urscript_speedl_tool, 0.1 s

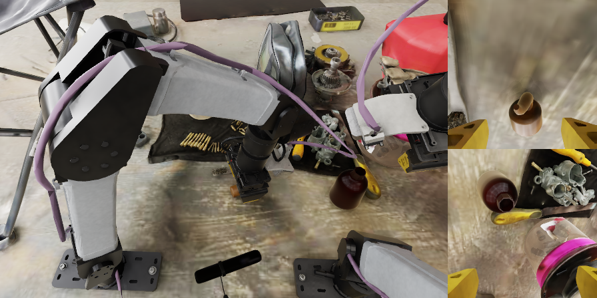R 267 295 247, 7 95 32, -11 -31 94, 68. L 34 491 274, -16 99 -1, 29 4 -96, 51. Camera 533, -1 80 60, 100 1 0

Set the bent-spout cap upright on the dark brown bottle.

speedl(in_tool([0.000, 0.000, 0.000, 0.00, 0.00, 0.00]), a=5) # right
rq_move(72) # right
speedl(in_tool([0.005, -0.003, 0.005, 0.03, 0.02, -0.02]), a=5) # left
rq_move(118) # left
